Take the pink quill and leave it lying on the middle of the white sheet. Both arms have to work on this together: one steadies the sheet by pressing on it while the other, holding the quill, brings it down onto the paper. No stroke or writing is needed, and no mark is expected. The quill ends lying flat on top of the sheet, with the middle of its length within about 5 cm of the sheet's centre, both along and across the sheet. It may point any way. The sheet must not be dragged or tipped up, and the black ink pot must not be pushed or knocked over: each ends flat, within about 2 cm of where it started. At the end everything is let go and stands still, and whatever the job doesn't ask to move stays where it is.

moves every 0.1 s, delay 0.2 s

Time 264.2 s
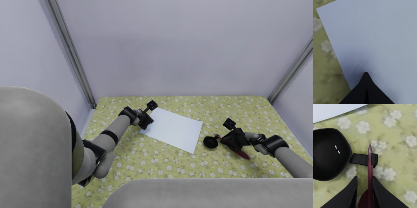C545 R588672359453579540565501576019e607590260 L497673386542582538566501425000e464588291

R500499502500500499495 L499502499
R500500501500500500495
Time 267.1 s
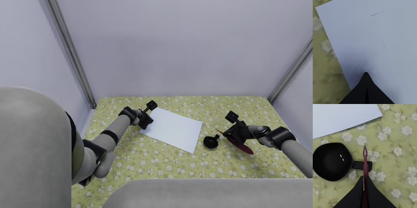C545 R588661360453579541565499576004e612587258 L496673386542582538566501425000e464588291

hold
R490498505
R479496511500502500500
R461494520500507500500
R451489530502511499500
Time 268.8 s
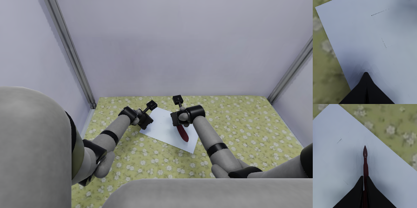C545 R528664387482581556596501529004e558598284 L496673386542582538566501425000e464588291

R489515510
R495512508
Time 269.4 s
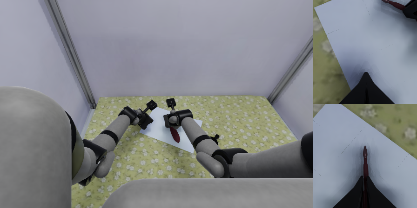C545 R524673391484580557596501526004e551592292 L496673386542582538566501425000e464588291

R499498502
R499499501
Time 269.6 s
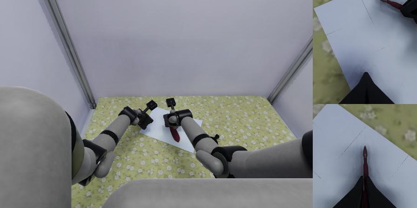C545 R524673391484580558596500526004e551591293 L496673386542582538566501425000e464588291

R499498502
R499497502
R499498502
hold
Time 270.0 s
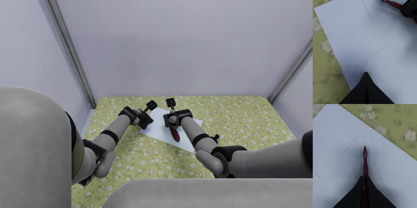C545 R524673391484580558596500527004e551591293 L496673386542582538566501425000e464588291

hold
hold
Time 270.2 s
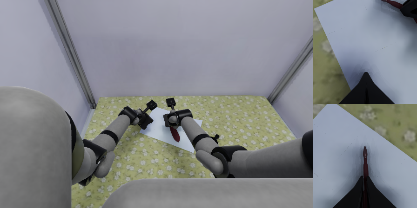C545 R524673391484580558596500527004e551591293 L496673386542582538566501425000e464588291

hold
hold
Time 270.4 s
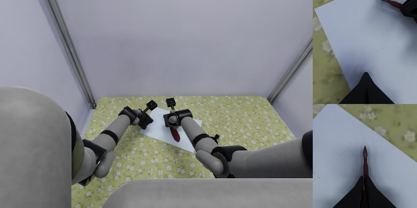C545 R524673391484580558596500527004e551591293 L496673386542582538566501425000e464588291

R499500500500500500514 L499500500500500500490
R500500500500500500512
R500501499500500500507
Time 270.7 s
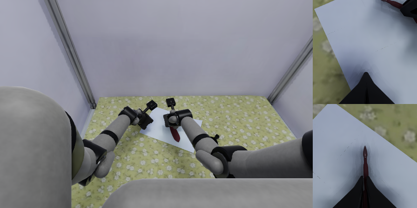C545 R524673392484580558596500527008e551591293 L496673386542582538566501425000e464588291

hold
hold
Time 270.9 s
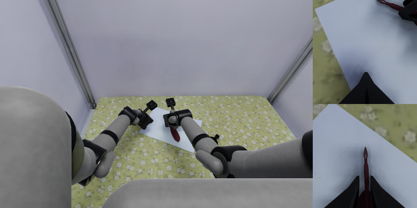C545 R524673392484580558596500527015e551591293 L496673386542582538566501425000e464588291

hold
R501488499500500500510 L499488499
R501476498500500500510 L499477498
R503466489500500501506 L490465493
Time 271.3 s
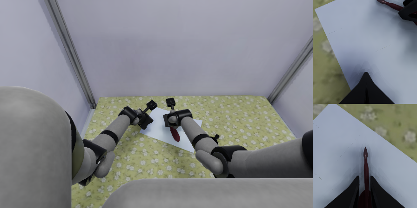C545 R523671392484580558596499528019e552592292 L496672385543582538567500425000e463588290

R509466476 L481459487
R511476470 L476467485
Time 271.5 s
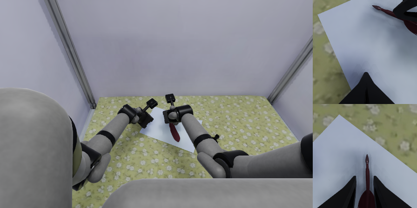C545 R523662392483579559596500528024e554596288 L496665385543582538566500425000e458588287

R510485472 L477479484
R506496482e499510483 L488491489
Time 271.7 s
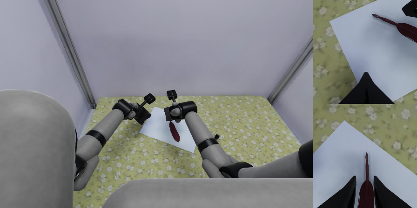C545 R525654387483578559596500528024e557600282 L492656383543581539566501425000e451587284

R502502492e495504491 L495497495
R499503496
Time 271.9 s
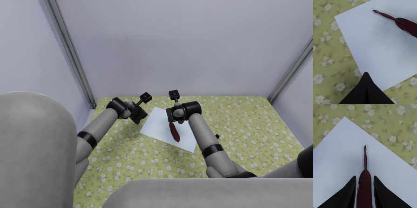C545 R526653383483579559596499528024e558602279 L488655379542582539566501425000e447587281

R500501498
L502498501
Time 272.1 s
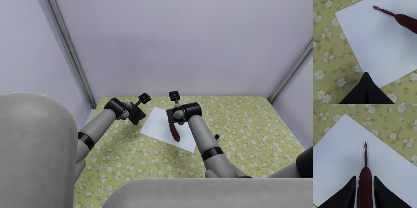C545 R526653383483579558596500528024e557602278 L488655379542582538566501425000e446587281

L502498501
L501498501
hold
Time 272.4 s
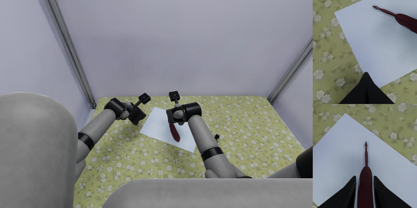C545 R526654382483580558596500528024e557602278 L488655379542582538566501425000e446587281

hold
hold
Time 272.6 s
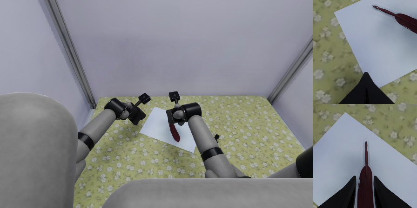C545 R526654382483580558596500528024e557602277 L488655379542582538566501425000e446587281

hold
hold
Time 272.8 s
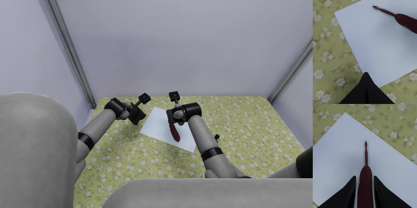C545 R526654382483580558596500528024e557602277 L488655379542582538566501425000e446587281

hold
hold
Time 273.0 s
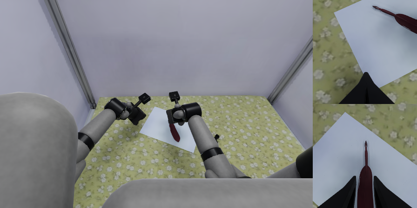C545 R526654382483580558596500528024e557602277 L488655379542582538566501425000e446587281

hold
hold
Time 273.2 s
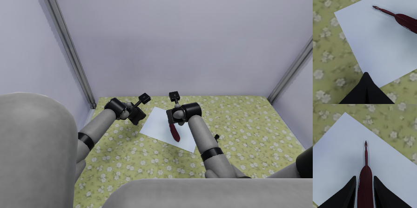C545 R526654382483580558596500528024e557602277 L488655379542582538566501425000e446587281

hold
hold
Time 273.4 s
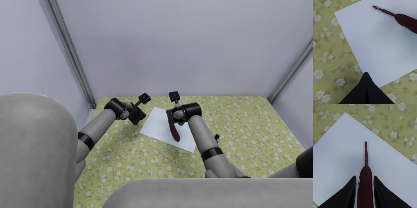C545 R526654382483580558596500528024e557602277 L488655379542582538566501425000e446587281

hold
hold
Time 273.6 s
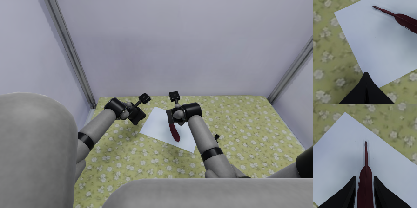C545 R526654382483580558596500528024e557602277 L488655379542582538566501425000e446587281

done
